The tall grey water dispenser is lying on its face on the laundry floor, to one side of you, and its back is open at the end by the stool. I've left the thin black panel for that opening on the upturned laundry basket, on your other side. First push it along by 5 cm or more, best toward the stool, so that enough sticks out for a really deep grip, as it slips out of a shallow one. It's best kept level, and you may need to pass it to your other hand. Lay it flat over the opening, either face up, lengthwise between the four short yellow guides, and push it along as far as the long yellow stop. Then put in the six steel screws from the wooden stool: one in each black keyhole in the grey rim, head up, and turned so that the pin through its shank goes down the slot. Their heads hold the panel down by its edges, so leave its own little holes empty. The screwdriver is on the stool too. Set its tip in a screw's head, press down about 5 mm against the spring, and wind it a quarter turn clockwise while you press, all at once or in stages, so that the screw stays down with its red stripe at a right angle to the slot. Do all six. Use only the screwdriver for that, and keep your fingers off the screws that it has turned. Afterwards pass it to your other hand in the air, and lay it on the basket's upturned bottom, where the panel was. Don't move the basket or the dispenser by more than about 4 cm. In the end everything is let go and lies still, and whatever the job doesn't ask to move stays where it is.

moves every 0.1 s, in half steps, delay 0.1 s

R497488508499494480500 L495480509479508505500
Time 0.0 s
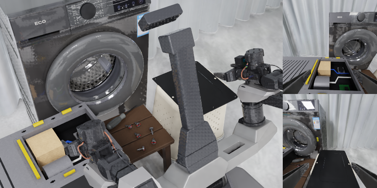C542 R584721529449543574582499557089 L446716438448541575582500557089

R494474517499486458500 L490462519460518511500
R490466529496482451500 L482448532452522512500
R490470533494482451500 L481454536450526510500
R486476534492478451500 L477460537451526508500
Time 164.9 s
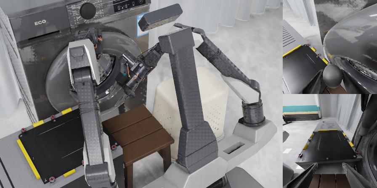C542 R469748508433563460449500586050 L434725521453586518526494596032

L499498504
L499498504
L499498504
L499498504
hold
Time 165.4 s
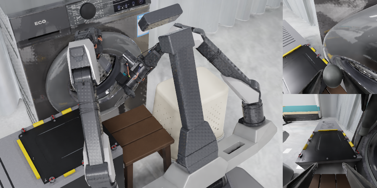C542 R469748508433563460449500586050 L434725521453586518526494596032

L502500498
L505500495500500502490
L505494495
L507490495
L511486495
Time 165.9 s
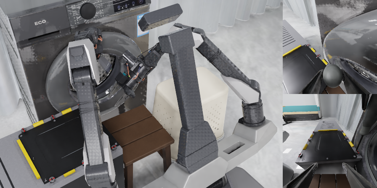C542 R469748508433563460449500586050 L434723522452585520524491597032

L513488492494502499490
L511492495494502499490
L509496495492502499490
L505504495492502501490
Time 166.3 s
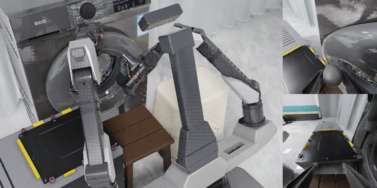C542 R469748508433563460449500586050 L435719523452585521523489597032

L503514494492504501490
L501518492490504499490
L501520490490504499490
L500520488490504501490
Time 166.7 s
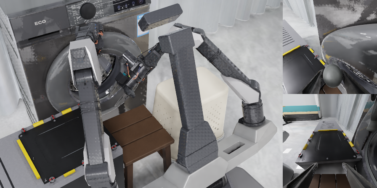C542 R469748508433563460449500586050 L435719524452585522524489596032

L498518488492502501490
L498514486492502501490
L500510486492502501490
L500508486492502501490
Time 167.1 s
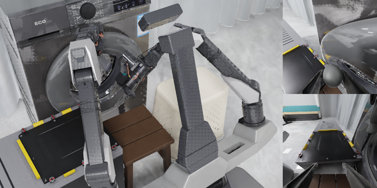C542 R469748508433563460449500586050 L435721524452585522524489596032

L500508486490502501490
L500508486490502499490
L501508492494502499490
L501504496
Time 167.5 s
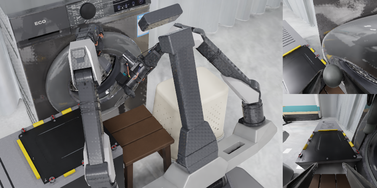C542 R469748508433563460449500586050 L435722523452585520525491597032

hold
hold
hold
hold
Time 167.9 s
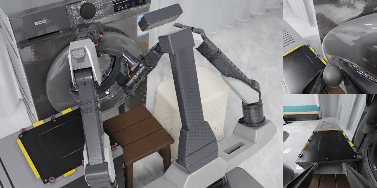C542 R469748508433563460449500586050 L435722523452586519525492597032

hold
L498504500
L498506502
L496508503
L494508503
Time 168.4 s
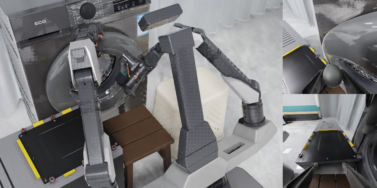C542 R469748508433563460449500586050 L435722523452586519525492596032

L494510503
L494508503
L496508503
L498510502
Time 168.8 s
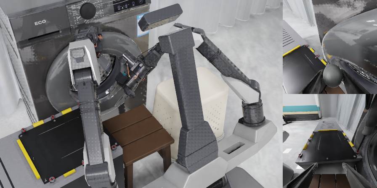C542 R469748508433563460449500586050 L434724523452586519525492596032

L500510502
L498508500
L498510500
L500512498498500500490
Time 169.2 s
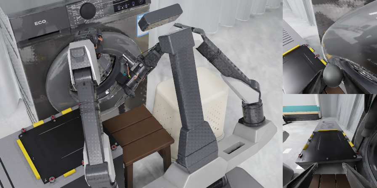C542 R469748508433563460449500586050 L434726523452586519525492596032

L500508498
L500506500
L500508498
L500508498
L500508498
L500508498
L500506498
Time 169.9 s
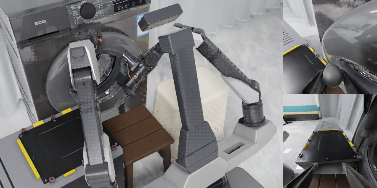C542 R469748508433563460449500586050 L434726523452586519525492596032

hold
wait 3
L500508498
L502512496496500499490
L503514494494500499490
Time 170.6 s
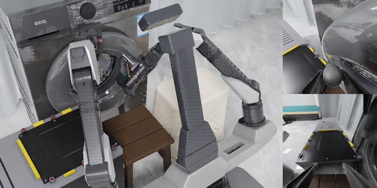C542 R469748508433563460449500586050 L434727523452586519525493597032

L503516492492502499490
L503516492494508499490
L503516492494512499490
L503516490492524499490
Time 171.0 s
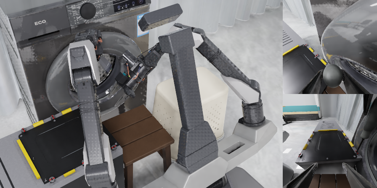C542 R469748508433563460449500586050 L434727523452586520528493596032

L503516492492536501490
L504516488492544501490
L504518486490548501490
L502518484490550501490
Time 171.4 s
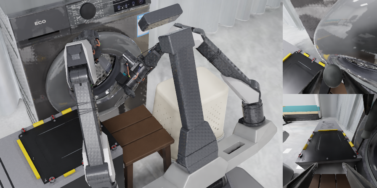C542 R469748508433563460449500586050 L434727524457585530553497585032

L504518484490550503490
L504520482490550503490
L502520484490550501490
L500520484490550501490
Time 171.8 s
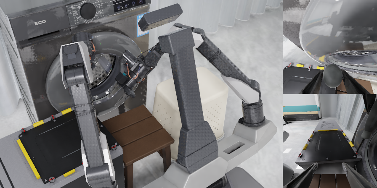C542 R469748508433563460449500586050 L434727524468585542580501560032

L502520484490548503490
L502520484490548503490
L500522484488550500490
L500520484490548501490
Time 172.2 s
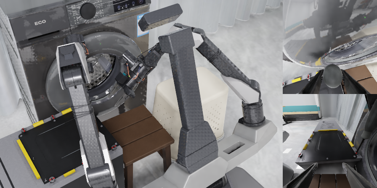C542 R469748508433563460449500586050 L435727524482585549596505526032

L500520484490548503490
L500520486488548502490
L498520488488548500490
L497520492490548501490
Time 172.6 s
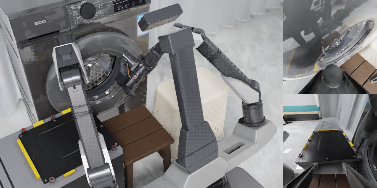C542 R469748508433563460449500586050 L435727523498586551599509489032

L497520492490548503490
L499520492490526501490
L499520492492504499490
L499510496496498499490
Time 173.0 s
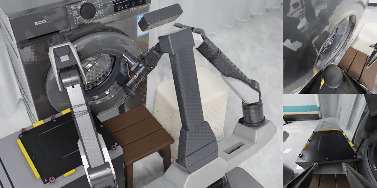C542 R469748508433563460449500586050 L435727523510587548592510463032

L500500500498498500490
L500492502500498500490
L499484504502500500490
L502464500502496500490
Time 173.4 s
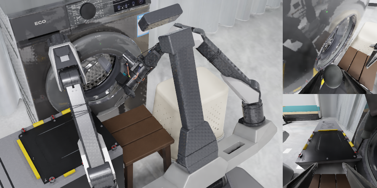C542 R469748508433563460449500586050 L435727523510587548593510463032

L505450495502492500490
L519450474502468500490
L535454460506446499490
L551462446506442497490
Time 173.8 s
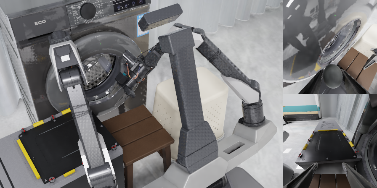C542 R469748508433563460449500586050 L435722519501589546598508481032

L550470442506442497490
L548476442506444497490
L550478442506444497490
L547478446506448497490
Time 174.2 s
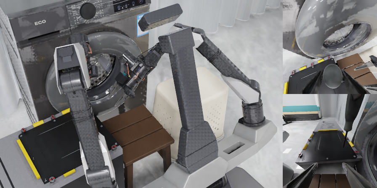C542 R469748508433563460449500586050 L443720507482589543596506526032

L547478448506452497490
L545480447504454497490
L543480449504458497490
L540480453504462497490
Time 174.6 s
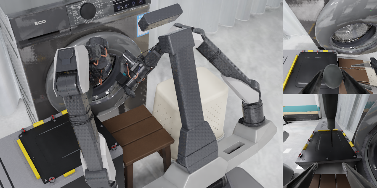C542 R469748508433563460449500586050 L450718496469589534579505561032

L538482454504464497490
L536482456504466497490
L535482460504468497490
L535484462502468498490
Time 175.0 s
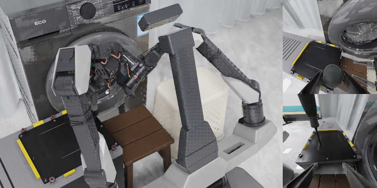C542 R469748508433563460449500586050 L456716485462589524559503581032

L535486462502470498490
L535488462502472496490
L535490460502472496490
L538494456502470496490
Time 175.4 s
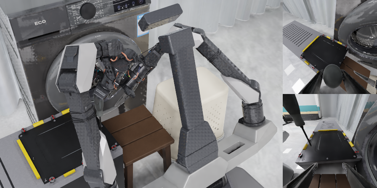C542 R469748508433563460449500586050 L462714476458590514537503593032

L542498455502470496490
L537514466502484498490
L531530478502496498490
L522530487
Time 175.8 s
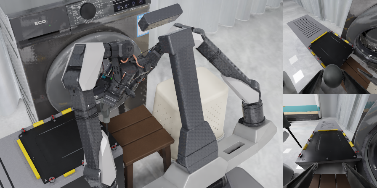C542 R469748508433563460449500586050 L468716468457590507520502598032

L515522494
L510514499
L508510499
L506504501
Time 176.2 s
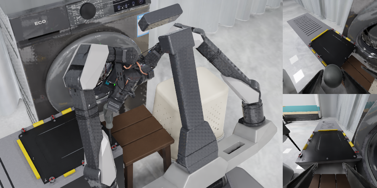C542 R469748508433563460449500586050 L470720466457590507520502598032

L506500503
L505498505
L505498505
L506498503
L506498503
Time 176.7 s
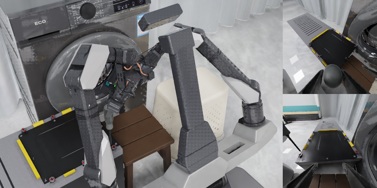C542 R469748508433563460449500586050 L470721466457590507520502598032

L504498502
hold
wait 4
L500504498
L502510496500498498490
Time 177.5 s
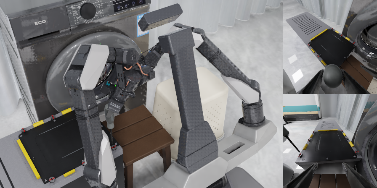C542 R469748508433563460449500586050 L471721467458590508520501598032

L503512494
L503512494
L505514495
L504514497
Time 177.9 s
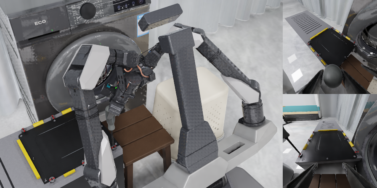C542 R469748508433563460449500586050 L472723466459591509519500598032

L502514496
L500514498
L498512498
L498510498
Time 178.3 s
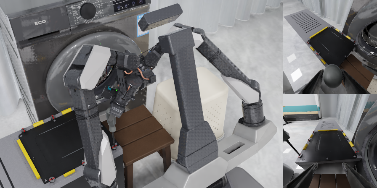C542 R469748508433563460449500586050 L472725466459591509519499598032

L498508498
L500504500
hold
hold
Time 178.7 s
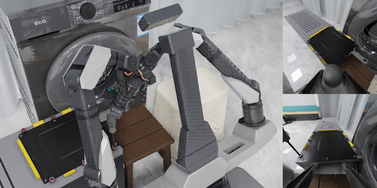C542 R469748508433563460449500586050 L472725465459591509519499598032

L498504500
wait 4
L500502498
L500506498
L500508498498500500490
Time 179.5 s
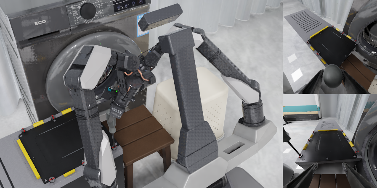C542 R469748508433563460449500586050 L472726466459591508519500598032

L501508496
L501506496498504500490
L501504496498510500490
L501502496498526500490
